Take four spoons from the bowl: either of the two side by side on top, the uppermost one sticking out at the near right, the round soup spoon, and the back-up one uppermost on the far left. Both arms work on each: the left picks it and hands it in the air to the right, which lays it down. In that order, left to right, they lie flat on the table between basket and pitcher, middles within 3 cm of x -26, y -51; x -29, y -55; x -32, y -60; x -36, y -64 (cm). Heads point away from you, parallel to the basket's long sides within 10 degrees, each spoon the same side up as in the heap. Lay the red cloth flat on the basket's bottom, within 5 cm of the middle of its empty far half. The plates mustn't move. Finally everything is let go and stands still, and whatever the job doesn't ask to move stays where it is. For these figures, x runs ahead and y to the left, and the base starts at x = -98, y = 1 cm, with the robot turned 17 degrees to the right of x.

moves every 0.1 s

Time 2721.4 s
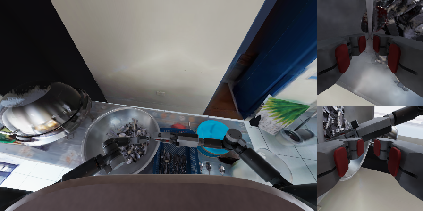C550 R492666321404519520479403491027e610622249 L475715339534585541406534508022e405624247 E500550

hold
R500500500500500500507
hold
hold
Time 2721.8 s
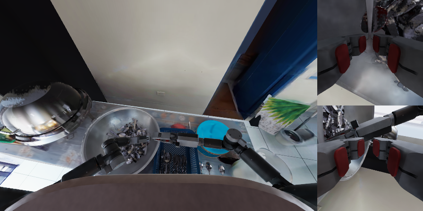C550 R492666321404519520479403491029e610622249 L475715339534585541406534508021e405624247 E500550

R500501500500500500505
hold
hold
hold
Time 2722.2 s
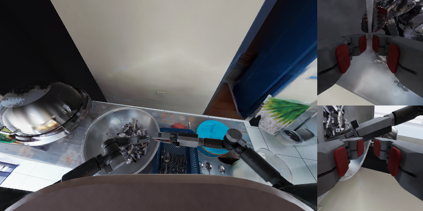C550 R492666321404519520479403491031e610622250 L475715339534585541406534508021e405624247 E500550

hold
hold
hold
R500500500500500500506
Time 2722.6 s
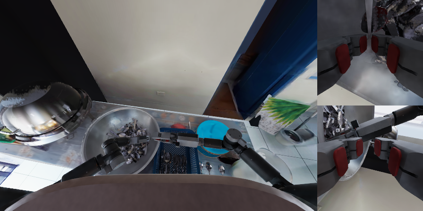C550 R492666321404519520479403491033e610622250 L475715339534585541406534508019e405624247 E500550

hold
hold
R500500500500500500507
hold
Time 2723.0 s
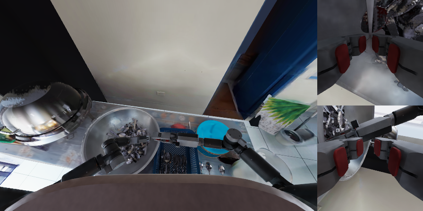C550 R492666321404519520479403491028e610622250 L475715339534585541406534508023e405624247 E500550

hold
R500500500500500500505
hold
hold
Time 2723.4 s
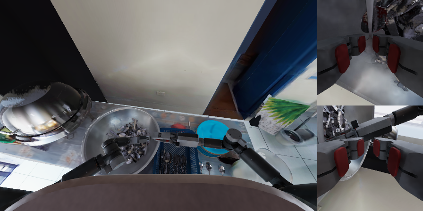C550 R492666321404519520479403491027e610622250 L475715339534585541406534508023e405624247 E500550

hold
R500500500500500500505
hold
hold
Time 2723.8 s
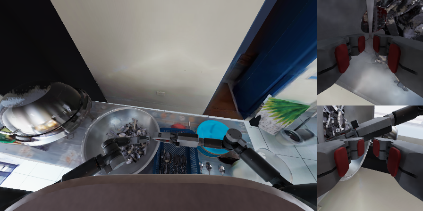C550 R492666321404519520479403491026e610622250 L475715339534585541406534508025e405624247 E500550

R500500500500500500506
hold
hold
R500500500500500500505
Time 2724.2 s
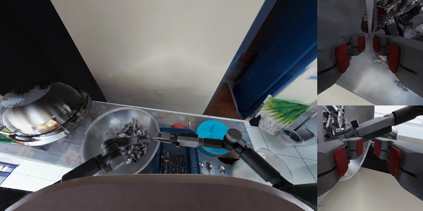C550 R492666321404519520479403491032e610622250 L475715339534585541406534508023e405624247 E500550

hold
hold
hold
hold
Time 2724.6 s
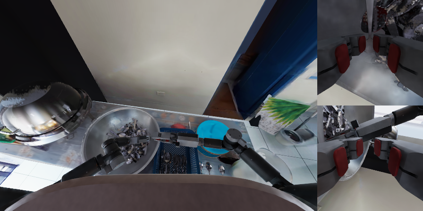C550 R492666321404519520479403491030e610622250 L475715339534585541406534508022e405624247 E500550

hold
hold
R500500500500500500506
hold
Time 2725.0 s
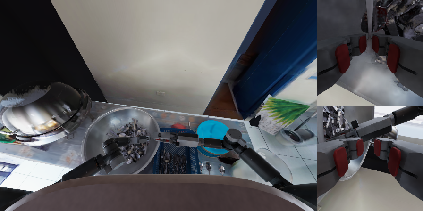C550 R492666321404519520479403491028e610622250 L475715339534585541406534508021e405624247 E500550

hold
hold
hold
hold
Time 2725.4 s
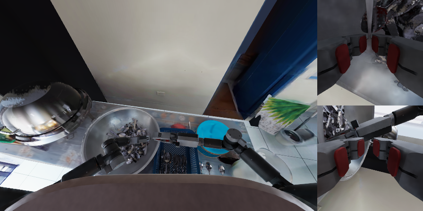C550 R492666321404519520479403491026e610622250 L475715339534585541406534508020e405624247 E500550

hold
hold
hold
hold
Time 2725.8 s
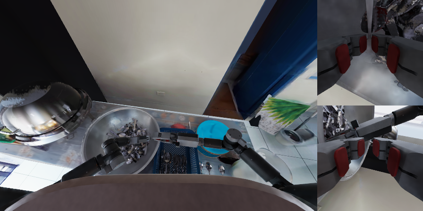C550 R492666321404519520479403491029e610622250 L475715339534585541406534508021e405624247 E500550

R500500500500500500507
hold
hold
R500500500500500500505
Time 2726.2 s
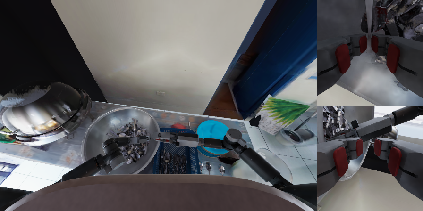C550 R492666321404519520479403491032e610622250 L475715339534585541406534508022e405624247 E500550

hold
hold
R501501500500501500506
hold
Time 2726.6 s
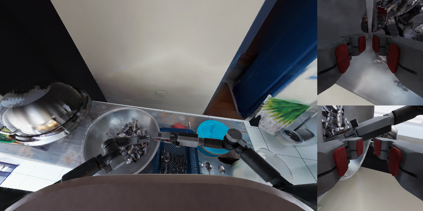C550 R492666322404519520479403491029e610622249 L475715339534585541406534508023e405624247 E500550

hold
R500500500500500500505
hold
hold
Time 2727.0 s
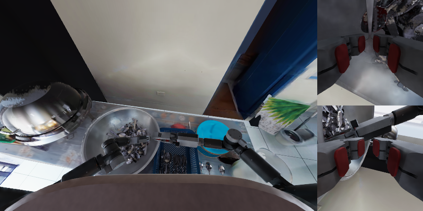C550 R492666321404519520479403491028e610622249 L475715339534585541406534508024e405624247 E500550

R500500500500500500505
hold
L501499500
L500499501
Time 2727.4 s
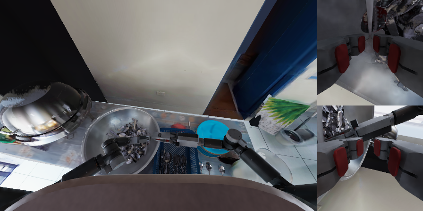C550 R492666321404519520479403491031e610622249 L475715339534585541406534508025e405624247 E500550

L500500502
L500501502
L500499503500499500500
L500499503500498500500
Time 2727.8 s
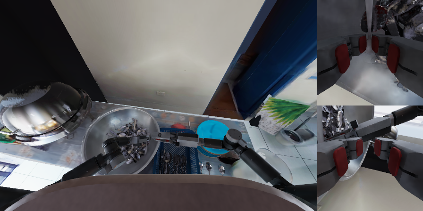C550 R492666321404519520479403491031e610622249 L475715339534585541406534507022e406624247 E500550

L500500502
L500500502500499500500
L500500503
L500499503500498500500
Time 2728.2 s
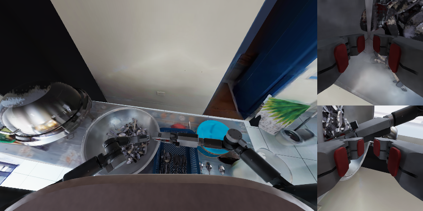C550 R492666321404519520479403491028e610622249 L475716340533585542406534506023e406624248 E500550

L499499503
L500500503
L500500503500499500500
hold
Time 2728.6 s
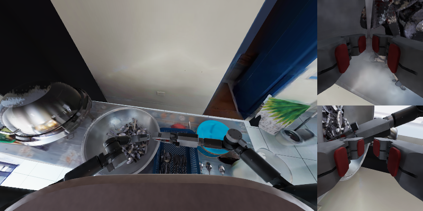C550 R492666321404519520479403491030e610622249 L475715341532585542406534504023e407624248 E500550

R500500500500500500506
hold
hold
R500500500500500500506
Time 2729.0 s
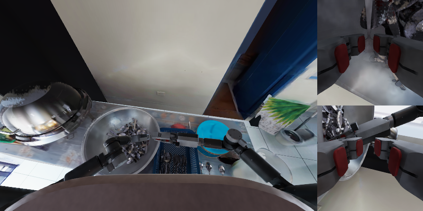C550 R492666321404519520479403491033e610622249 L475715341532585542406534504024e407624248 E500550

hold
hold
hold
hold
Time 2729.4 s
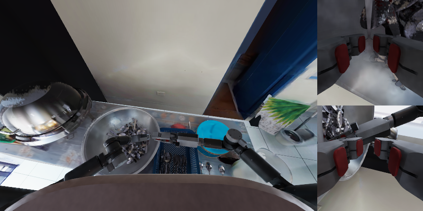C550 R492666321404519520479403491029e610622249 L475715341532585542406534504023e407624248 E500550

hold
hold
hold
hold
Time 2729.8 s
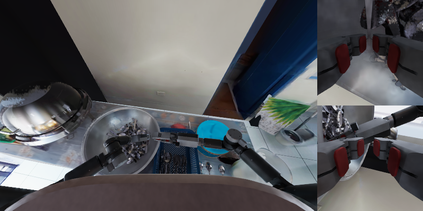C550 R492666321404519520479403491028e610622249 L475715341532585542406534504022e407624248 E500550

hold
R500500500500500500505
hold
hold
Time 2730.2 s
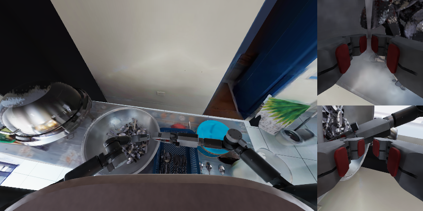C550 R492666321404519520479403491025e610622249 L475715341532585542406534504020e407624248 E500550

R500500500500500500507
hold
hold
hold
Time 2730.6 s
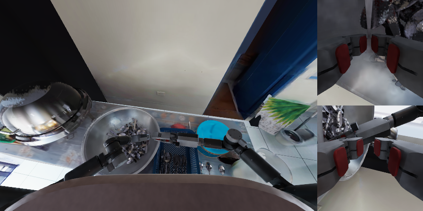C550 R492666321404519520479403491032e610622249 L475715341532585542406534504022e407624248 E500550

hold
hold
hold
R500500500500500500505
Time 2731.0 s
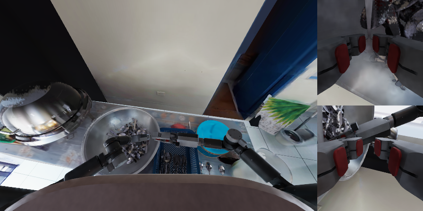C550 R492666321404519520479403491031e610622249 L475715341532585542406534504024e407624248 E500550

hold
hold
R500500500500500500506
hold
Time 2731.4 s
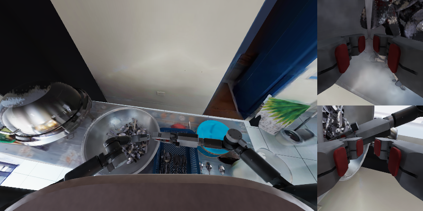C550 R492666321404519520479403491032e610622249 L475715341532585542406534504025e407624248 E500550

hold
R500500500500500500506
hold
hold
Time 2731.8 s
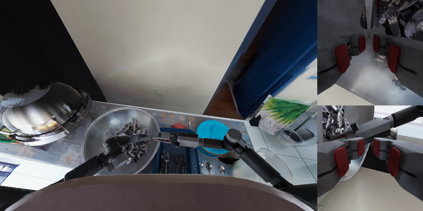C550 R492666321404519520479403491029e610622249 L475715341532585542406534504022e407624248 E500550

hold
hold
hold
hold
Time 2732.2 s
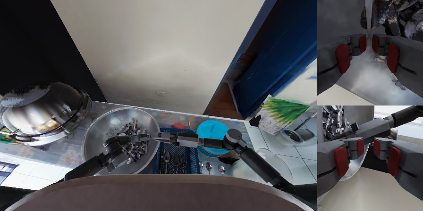C550 R492666321404519520479403491028e610622249 L475715341532585542406534504022e407624248 E500550

R500500500500500500505
hold
hold
R501500500500500500506
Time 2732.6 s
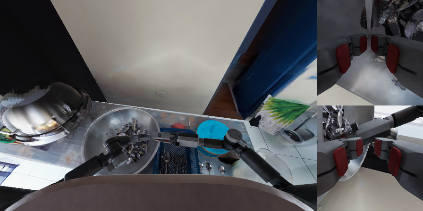C550 R492666321404519520479403491032e610622249 L475715341532585542406534504021e407624248 E500550

hold
hold
R500500500500500500507
hold
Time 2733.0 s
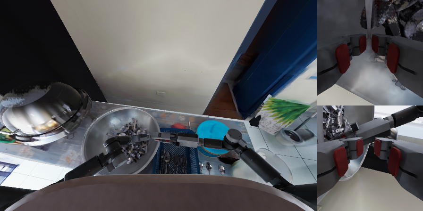C550 R492666321404519520479403491028e610622249 L475715341532585542406534504023e407624248 E500550

hold
R500500500500500500505
hold
hold
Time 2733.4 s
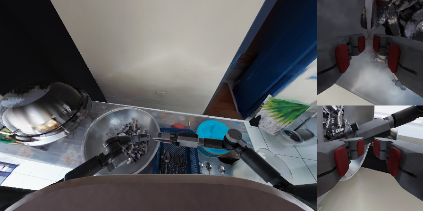C550 R492666321404519520479403491028e610622249 L475715341532585542406534504024e407624248 E500550

hold
hold
hold
hold
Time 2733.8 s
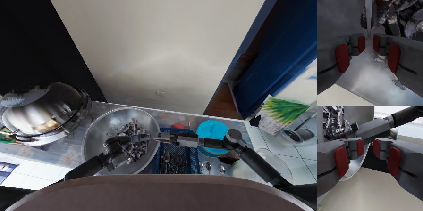C550 R492666321404519520479403491030e610622249 L475715341532585542406534504023e407624248 E500550

R500500500500500500505
hold
hold
R500500500500500500507
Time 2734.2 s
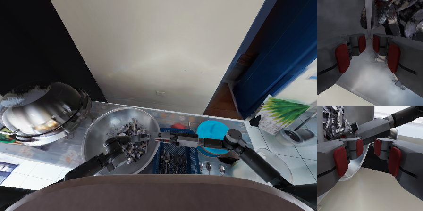C550 R492666321404519520479403491032e610622249 L475715341532585542406534504022e407624248 E500550

hold
hold
R500500501500500500506
hold
